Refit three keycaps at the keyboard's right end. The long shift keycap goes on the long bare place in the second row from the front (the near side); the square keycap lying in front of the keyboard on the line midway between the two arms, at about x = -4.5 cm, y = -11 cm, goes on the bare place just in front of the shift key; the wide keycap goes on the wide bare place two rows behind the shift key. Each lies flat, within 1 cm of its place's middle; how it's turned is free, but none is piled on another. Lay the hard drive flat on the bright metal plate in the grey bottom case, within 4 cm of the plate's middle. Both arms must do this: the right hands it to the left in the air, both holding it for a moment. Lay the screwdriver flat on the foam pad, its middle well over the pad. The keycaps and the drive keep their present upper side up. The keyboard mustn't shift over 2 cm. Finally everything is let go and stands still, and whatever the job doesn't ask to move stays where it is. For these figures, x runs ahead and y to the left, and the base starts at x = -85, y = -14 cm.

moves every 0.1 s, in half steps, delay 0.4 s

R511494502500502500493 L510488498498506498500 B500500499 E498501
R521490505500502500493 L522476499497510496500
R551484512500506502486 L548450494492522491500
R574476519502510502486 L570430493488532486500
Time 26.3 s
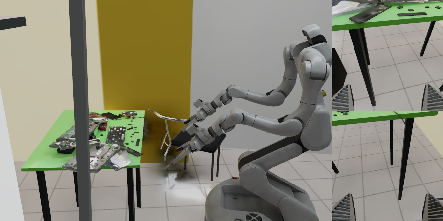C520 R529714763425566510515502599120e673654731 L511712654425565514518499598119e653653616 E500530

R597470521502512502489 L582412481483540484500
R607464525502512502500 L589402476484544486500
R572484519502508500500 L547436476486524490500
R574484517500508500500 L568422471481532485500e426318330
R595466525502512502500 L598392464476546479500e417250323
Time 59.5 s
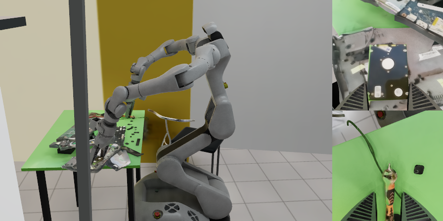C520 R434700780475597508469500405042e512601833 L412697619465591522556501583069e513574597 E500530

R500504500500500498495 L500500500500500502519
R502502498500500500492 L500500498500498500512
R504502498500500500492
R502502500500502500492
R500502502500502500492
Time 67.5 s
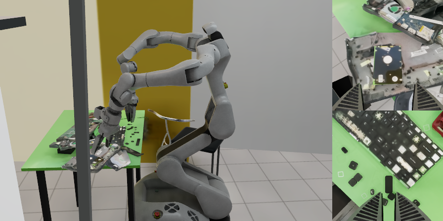C520 R444692733500600500427500568020e477580794 L418681615464591522555502583086e524568592 E500530

R490522494
R500524498
R502520500
R502516500
R502514500e498492494
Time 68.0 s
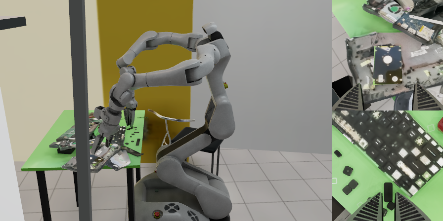C520 R442698732500600499427501568020e477581792 L418681615464591522555502583086e524568592 E500530

R502512500e496488494
R494500496
R498502496
R500504498
R500504500
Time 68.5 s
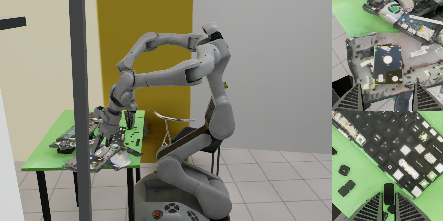C520 R443702732501600500427501568020e477582791 L418681615464591522555502583086e524568592 E500530

R500506500
R500506500
R500506500
R500504500e498492496
R500504500502500502495e498492496
R498502500502500502495
R500504500500500500495
R498502502500500500495
R498502504500500500495
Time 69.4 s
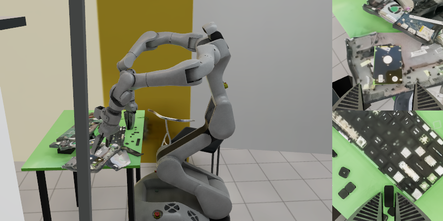C520 R443702732500600500427500568019e476581790 L418681615464591522555502583086e524568592 E500530

R498502504500500500495
R496498504500500500509
R498494504
R498478504
R498462502
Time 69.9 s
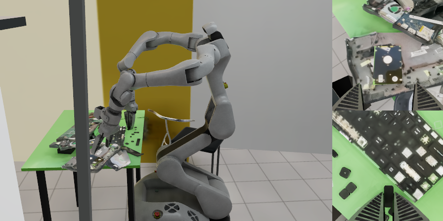C520 R443702731500600499427501568014e476580790 L418681615464591522555502583086e524567592 E500530

R500472500
R500486498
R502494498
R502496498
R502496498
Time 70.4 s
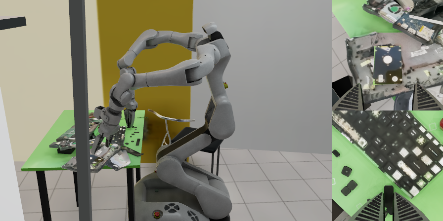C520 R442698732500600500427500568014e476578791 L418681615464591522555502583086e524567592 E500530

R502496498
R502496496
hold
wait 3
R490492498500496500500
R482484496500494500500
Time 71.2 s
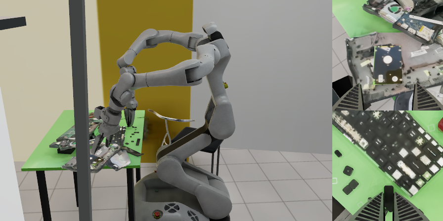C520 R443697732500600500427500568014e476577790 L418681615464591522555502583086e524568592 E500530

R472488497502480502500
R470496497502468502500
R476504495500458500500
R480508496500452498500e495480476
R484506492502450498500e495468474
R470498487500450502500
R472500487500450500500
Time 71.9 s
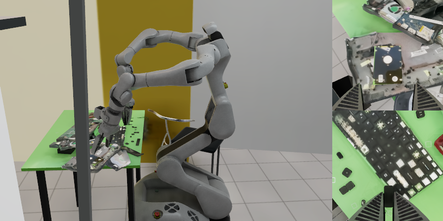C520 R435694731499600500414499551014e475576787 L418681615464591522555502583086e524568592 E500530

R472502491500450500500
R474504489500460502500
R478506493500468502500
R488520498500482500500
R492532500500492500500
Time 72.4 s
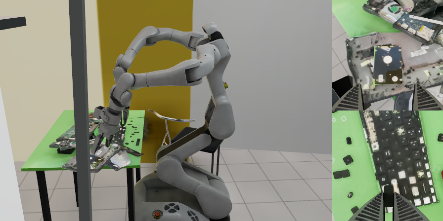C520 R431695729501600500400501508014e475572783 L418681615464591522555502583086e524568592 E500530

R500530504
R504522504
R502514504
R500510506
R500508506
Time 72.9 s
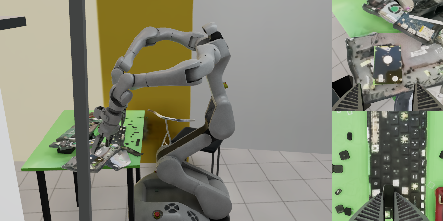C520 R428699728500600500400500494014e475572781 L418681615464591522555502583086e524568592 E500530

R500508506
R500508506
R500508506
R500506502
R500504502
Re500510504
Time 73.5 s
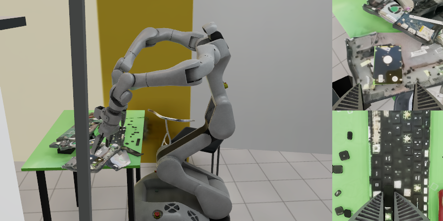C520 R428700728500600500400500494014e475573781 L418681615464591522555502583086e524568592 E500530

hold
R504500498
hold
hold
hold
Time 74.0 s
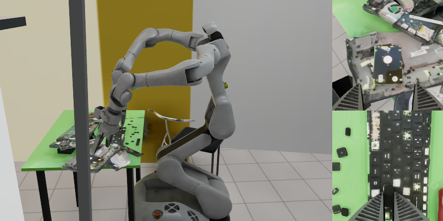C520 R428701729500600500400500493014e475574781 L418681615464591522555502583086e524568592 E500530

hold
hold
hold
R500502500500500500514
R500502500500500500507
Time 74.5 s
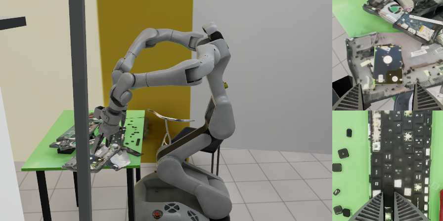C520 R428700728500600500400500494014e475574781 L418681615464591522555502583086e524568592 E500530

hold
hold
hold
hold
hold
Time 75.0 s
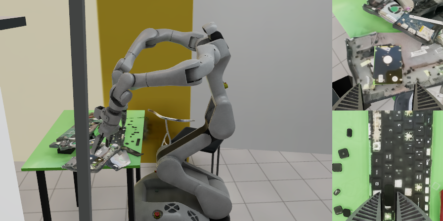C520 R428700728500600500400500494021e475574781 L418681615464591522555502583086e524568592 E500530

R498486500
R498472500
R504446492500498500500
R512430486500494500500
R539452463498484500500
R563480444498474500500
R580498436500470500500
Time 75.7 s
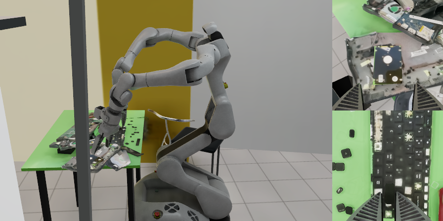C520 R429696728500600501400500493021e475571781 L418681615464591522555502583086e524568592 E500530

R580504434500468500500
R559504453500478500500e496508482
R535502469500486500500e498512490
R516506492
R508504498
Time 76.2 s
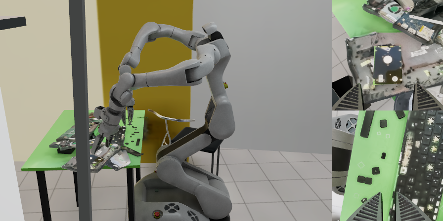C520 R444691715500600500404500472021e475565779 L418681615464591522555502583086e524568592 E500530

hold
hold
hold
hold
R502510498
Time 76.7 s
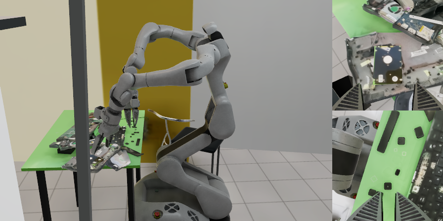C520 R448691712500600500406500466021e475566777 L418681615464591522555502583086e524568592 E500530

R502518496
R502524494
R502528494
R502530496
R500530496
R500528500
R498526504
R498520508
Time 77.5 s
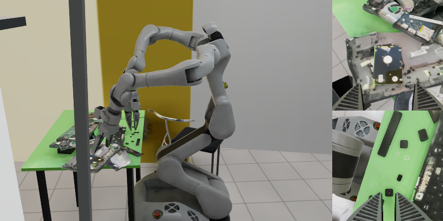C520 R450696709500600500406500465021e474570775 L418681615464591522555502583086e524568592 E500530

R498514506
R498510504
R498510504
R498510506
R496508506
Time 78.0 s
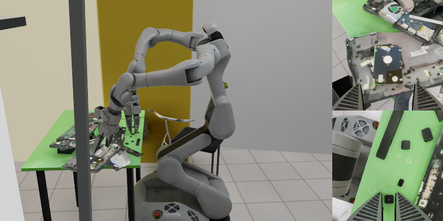C520 R450701709500600500406500466021e474573774 L418681615464591522555502583086e524568592 E500530

R496506504
R498506504
R500506504
R498506504
R498504502
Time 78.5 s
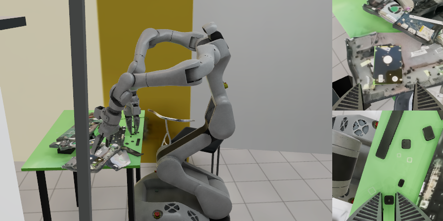C520 R450702709500600500406500466021e474574774 L418681615464591522555502583086e524568592 E500530

R498504502
R498504502500500500495
R498504502500500500495
R500502502500500500495
R500500502500500500495
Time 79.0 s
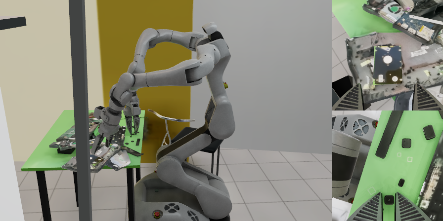C520 R450702709500600500406500466020e474574774 L418681615464591522555502583086e524568592 E500530

R500500502500500500495
R500500502500500500495
R500496502500500500509
R500492502
R500474502
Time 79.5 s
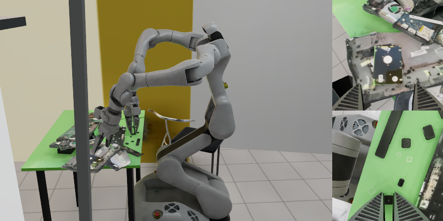C520 R450702709500600500406500466014e474574774 L418681615464591522555502583086e524568592 E500530

R498458500
R498468498
R498484498
R500492498
R502494498
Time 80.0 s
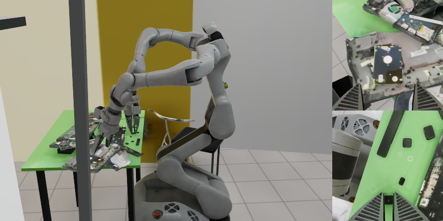C520 R450699710500600500406500465015e474572775 L418681615464591522555502583086e524568592 E500530

R500494498e500506504
R500494498
hold
hold
hold
R492494510
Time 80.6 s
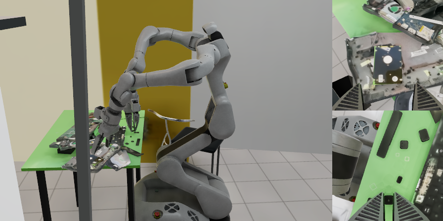C520 R449697710500600500406500466015e474571776 L418681615464591522555502583086e524568592 E500530

R484486520500496500500
R477488523500478500500
R475494525500464502500
R479496521498454502500
R479496521500448500500
R481496522500446498500
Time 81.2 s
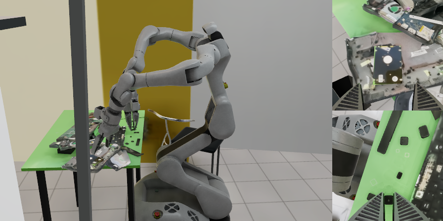C520 R448696713501600500408501460015e475569778 L418681615464591522555502583086e524568592 E500530

R480496519498448500500
R479496521500448500500
R479496523500448500500e501508522
R479498523500448500500e501514522
R485502524498448498500
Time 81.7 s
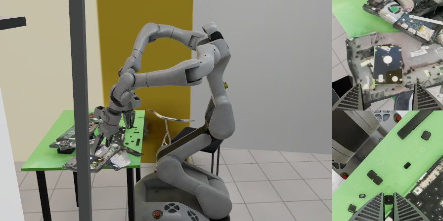C520 R443696718500600500436500423015e475566783 L418681615464591522555502583086e524568592 E500530

R487502522500448498500
R485504528500448498500
R487506522500456498500
R493510522502464498500
R498524514502478498500
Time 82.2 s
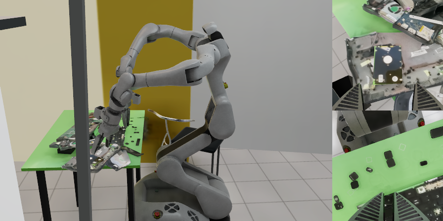C520 R437695724499600500484500401015e476567786 L418681615464591522555502583086e524568592 E500530

R502534508500490498500
R504530506
R504520506
R502510506
R502506506
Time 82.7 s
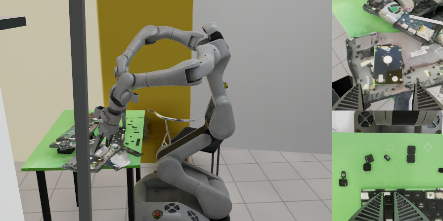C520 R435698727499600499505499400015e475570786 L418681615464591522555502583086e524568592 E500530

R502504506
R502504506
R500502504
hold
hold
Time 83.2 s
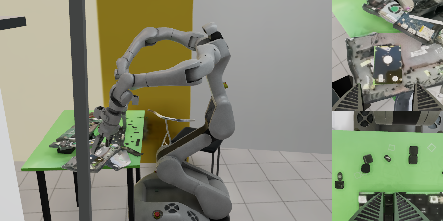C520 R435700727500600499506499400015e475572785 L418681615464591522555502583086e524568592 E500530

hold
hold
R500500500500500500514
R500500500500500500506
hold
hold
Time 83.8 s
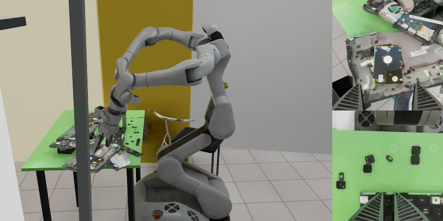C520 R435700728500600500506500400015e475572785 L418681615464591522555502583086e524568592 E500530

hold
hold
hold
R500482500
R500464500
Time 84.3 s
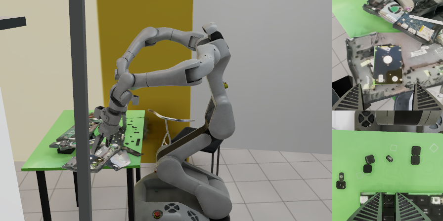C520 R435700728500600500506500400020e475570785 L418681615464591522555502583086e524568592 E500530

R500440484500508500500
R503426466500516500500
R502450428498532502500
R506482402498544502500
R515500388500550502500
R521508386500554500500
R523508385500554500500e496546422
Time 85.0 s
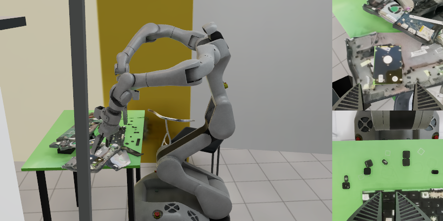C520 R437689722501600500494500400020e475567782 L418681615464591522555502583086e524568592 E500530

R523510387500554500500e502552416
R529512393500552498500
R527510397500548498500
R522508423500534498500
R519506448500522498500
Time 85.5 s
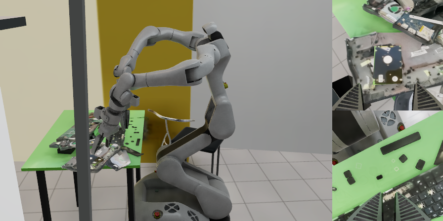C520 R440690694499600500448499414020e475572766 L418681615464591522555502583086e524568592 E500530

R513502472500512498500
R510500486
R508498492
R508498494
R506498494
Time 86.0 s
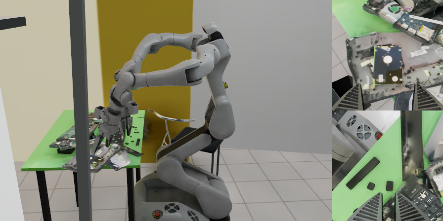C520 R443691678499600501428500431020e478580751 L418681615464591522555502583087e524568592 E500530

R504500496
hold
hold
hold
hold
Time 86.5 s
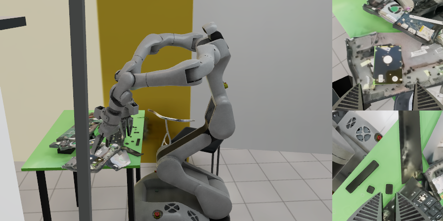C520 R444691678500600501427500431020e479580749 L418681615464591522555502583087e524568592 E500530

R502508498
R502516498
R504524496500498500500
R502530496
R500532500
R500532500
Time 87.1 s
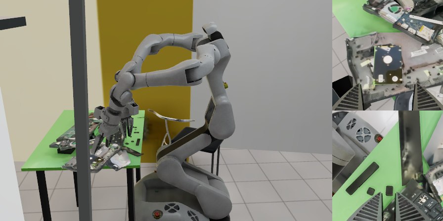C520 R445692677500600500427501432020e479581749 L418681615464591522555502583087e524568592 E500530

R498528502
R496524502
R496518504e502524506
R496516504e500522508
R500512504
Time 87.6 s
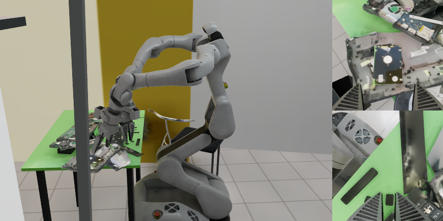C520 R446699675501600500427501432020e480586747 L418681615464591522555502583087e524568592 E500530

R494508506
R492506504
R494506504
R496506504
R496506504
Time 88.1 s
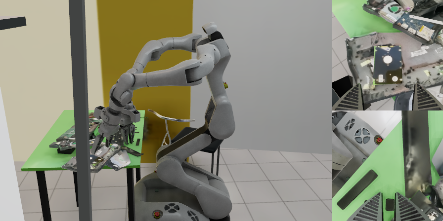C520 R447702675501600500427501431020e481590747 L418681615464591522555502583087e524568592 E500530

R494504504
R494504504
R494504504
R494504504
R494504504500496502495
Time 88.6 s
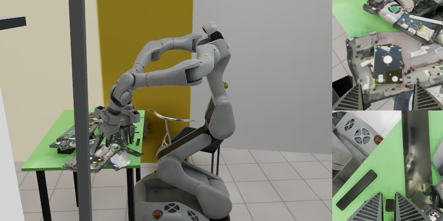C520 R446702675501600500427501431019e481590747 L418681615464591522555502583087e524568592 E500530

R494504504500498502495
R496504506500498500495
R494500504500500502495e500510504
R496500504500500502495
R500502504500500500495
R498500504500500500495
R496496502500500500509
R498492502
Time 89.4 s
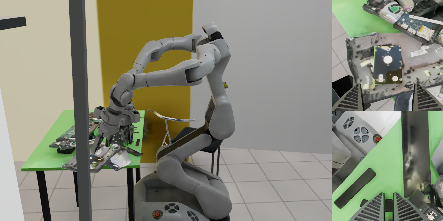C520 R446702675500600500428500431014e481591748 L418681615464591522555502583087e524567592 E500530

R496476500
R494458500
R494468502
R494486502
R496496500
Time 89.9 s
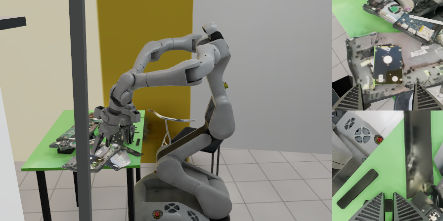C520 R447701676500600500428500430014e480590749 L418681615464591522555502583087e524567592 E500530

R496496500
R496496500
R498496500
R498496500
hold
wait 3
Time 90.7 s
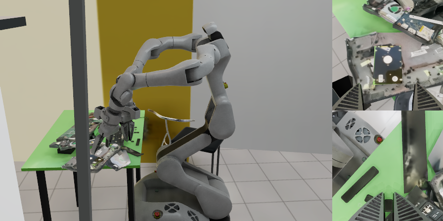C520 R446697676500600500428500430014e479587750 L418681615464591522555502583087e524567592 E500530

R494498514
R487496526
R469494555500508500500
R456492581500516500500
R443498607502534500500
R439502617502546500500
R439506623502550502500
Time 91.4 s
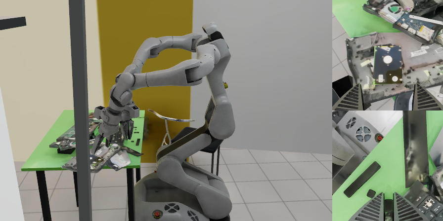C520 R443696683501600499426500433014e477585757 L418681615464591522555502583087e524567592 E500530

R439506623502550502500
R441504619502550500500
R443504615502550500500
R454508591500540500500
R466514571500530500500
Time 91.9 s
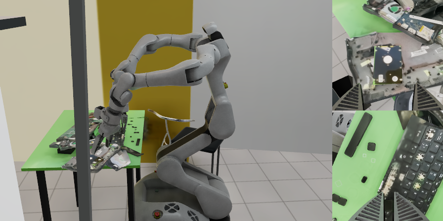C520 R430695707500600500407500463014e475584771 L418681615464591522555502583087e524567592 E500530

R483524540500516500500
R494534518500506500500
R502530504e504530498
R502520500e502524498
R504514504
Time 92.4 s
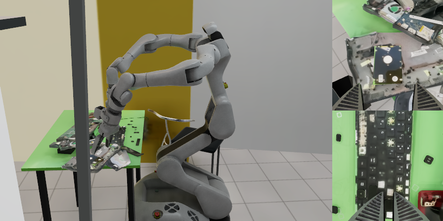C520 R419697728499600500400499493014e475585781 L418681615464591522555502583087e524567592 E500530

R500510506
R498506504
R498506504
R498506504
R498506504
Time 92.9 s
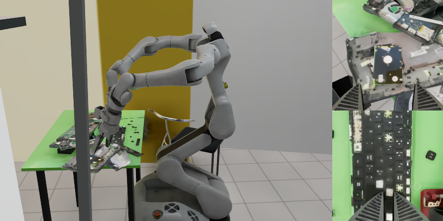C520 R420700728500600500400500494014e476589781 L418681615464591522555502583087e524567592 E500530

R500504502
hold
hold
hold
R500500500500500500514
R498500500500500500507
